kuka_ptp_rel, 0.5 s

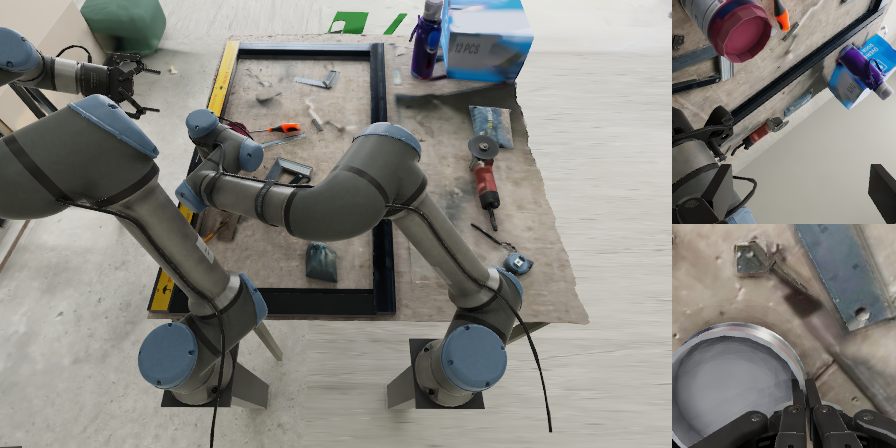R joints -31 -138 -67 -65 90 108, 511 296 34, 1 -1 -100, -76 -65 0, 3. L joints -46 -117 -70 -128 38 4, 626 428 328, 25 -87 -43, 78 -8 62, 88. Camera -129 -24 961, 50 0 -86, 1 -100 1

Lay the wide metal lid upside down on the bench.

R: PTP_REL {A1 -0.04, A2 -0.22, A3 -0.32, A4 0.63, A5 0.06, A6 -0.06}
R: GRIP(26.5)
